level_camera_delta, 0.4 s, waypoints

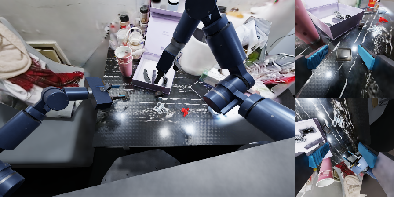R 59 481 368, -30 94 -17, -43 -29 -85, 62. L -138 637 389, 72 57 40, 49 -1 -87, 66. Base. Head -12 62. Camera 705, 1 88 48, 100 -2 0

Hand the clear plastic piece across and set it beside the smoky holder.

R522646463511540466499 L499498500500500500501 B500500500 E500499
